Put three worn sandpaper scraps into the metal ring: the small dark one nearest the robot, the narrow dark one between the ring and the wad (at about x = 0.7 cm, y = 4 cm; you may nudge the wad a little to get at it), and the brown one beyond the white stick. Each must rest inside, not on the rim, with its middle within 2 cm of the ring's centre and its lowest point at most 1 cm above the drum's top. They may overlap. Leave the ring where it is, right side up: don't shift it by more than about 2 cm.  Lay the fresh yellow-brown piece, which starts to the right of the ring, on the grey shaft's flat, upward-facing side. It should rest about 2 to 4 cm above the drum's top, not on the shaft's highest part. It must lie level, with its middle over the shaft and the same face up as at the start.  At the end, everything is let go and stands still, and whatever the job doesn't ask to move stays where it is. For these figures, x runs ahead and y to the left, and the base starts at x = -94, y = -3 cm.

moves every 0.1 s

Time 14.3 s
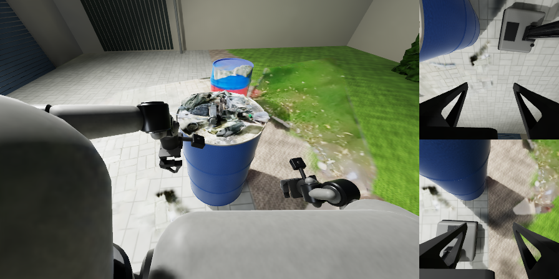C545 R589645324508585551599485509089e598593222 L468608329500600499510499400089e417523273

B519503495
B519503495
B519503496
B519503496
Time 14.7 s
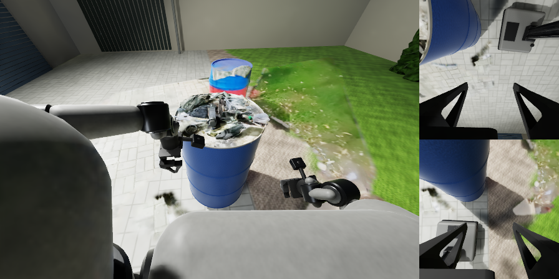C546 R589642321508585552599485509089e598589220 L467605326500600499510499401089e417519269

B520503496
B520502495
B520502495
B519502495
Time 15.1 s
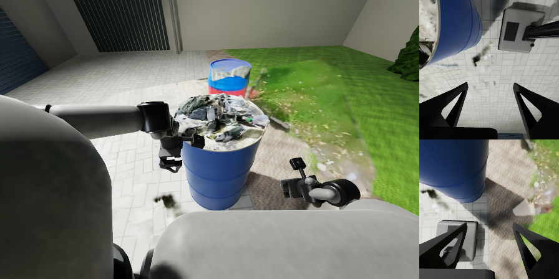C546 R594642323508585551599485508089e603589222 L473605329500600499510499400089e422519272

B519502495
B519502496
B519502496
B519501496
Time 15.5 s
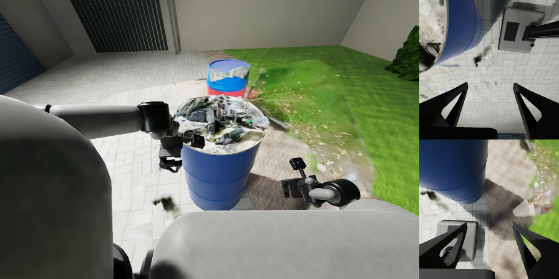C546 R590647323508585552599485509089e599595222 L469610328500600499510499401089e418524272

B520501495
B520501495
B520501495
B520501496
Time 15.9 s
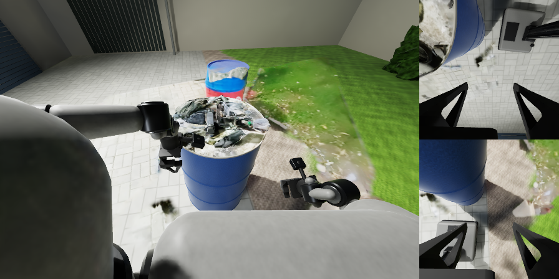C546 R590648322508585551599485509089e599596221 L469611328500600499510499400089e418525271

B519501496
B519501496
B519501495
B519501495
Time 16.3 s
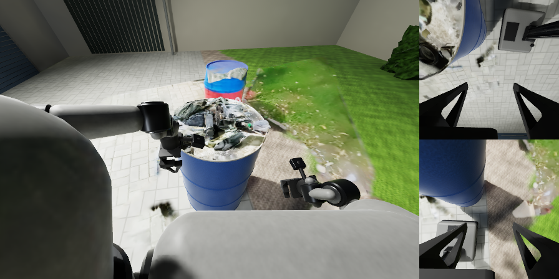C546 R590645322508585551599485508089e598592220 L469608328500600499510499400089e418522271

B520501495
B520501495
B520501495
B519501496
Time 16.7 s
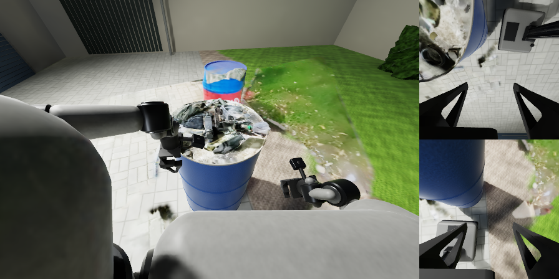C546 R589646322508585552598485509089e599593221 L468608327500600499511499401089e418523270

B519501496
B519501496
B519501495
B520501495
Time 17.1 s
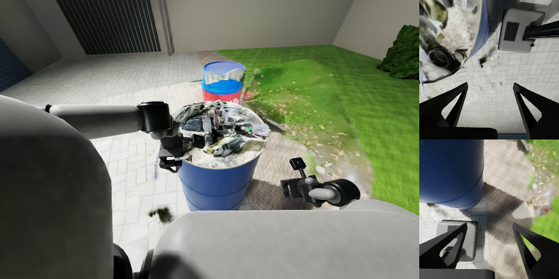C546 R590645321508585552599485509089e599593220 L468608326500600499510499401089e418522270

B520501495
B520501495
B520501496
B519501496
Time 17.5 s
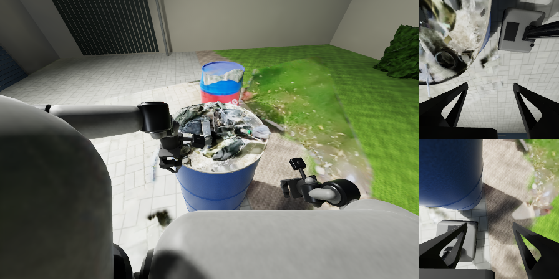C545 R588645325508585552598485510089e598593223 L466608329500600499511499401089e416522272

B519501496
B519501495
B519501495
B520501495
